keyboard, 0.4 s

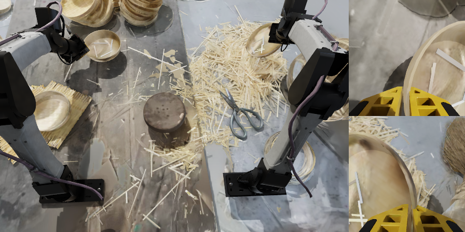R 462 576 586, 46 72 51, 88 -29 -39, 2. L -349 631 536, 12 83 54, 79 -41 45, 4. Camera 698, 3 93 38, 100 -3 0

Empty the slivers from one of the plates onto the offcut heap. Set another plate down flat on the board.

R> a14 r4 s8 k2 l17 x2 L> x4
